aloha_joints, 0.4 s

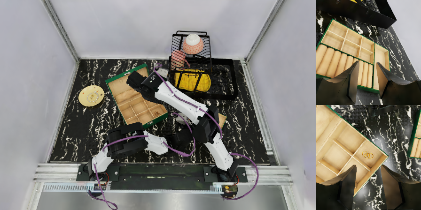R joints 54 127 132 -82 37 69, 329 21 179, 60 -21 -77, -33 -94 0, 44. L joints -75 123 62 52 -47 -42, 245 -183 92, 88 -46 -10, -33 -75 57, 30. Camera -164 4 951, 50 2 -86, 1 -100 -1
[-1.313, 2.142, 1.082, 0.900, -0.812, -0.731, 0.36, 0.944, 2.224, 2.311, -1.432, 0.652, 1.207, 0.52]

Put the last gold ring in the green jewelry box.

done
